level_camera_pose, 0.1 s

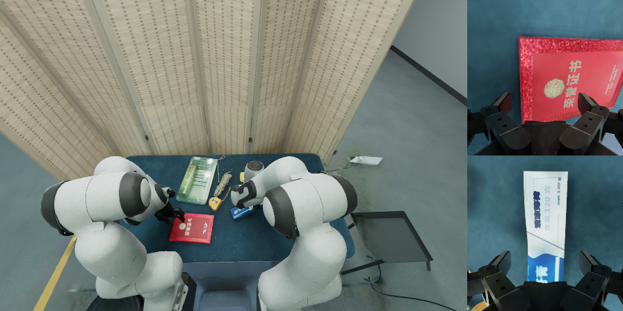R 95 1004 524, 0 100 -1, 50 -1 -87, 85. L -302 1030 421, 33 92 -21, 94 -34 -1, 85. Camera 1077, 0 76 65, 100 0 0
R524751381500600499550499413085 L424758355533592479594466499085

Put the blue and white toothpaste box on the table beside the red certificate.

hold
